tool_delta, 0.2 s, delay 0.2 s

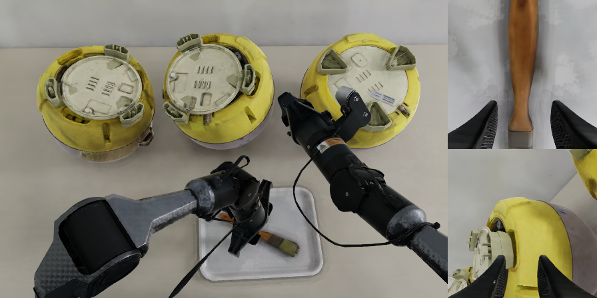R 100 615 387, -34 35 87, 51 85 -14, 27. L 42 835 213, 20 97 -9, 45 -1 89, 43. Camera 863, -3 90 44, 100 4 0

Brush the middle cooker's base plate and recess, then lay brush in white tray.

R500500500500500500499 L502497507501500500501
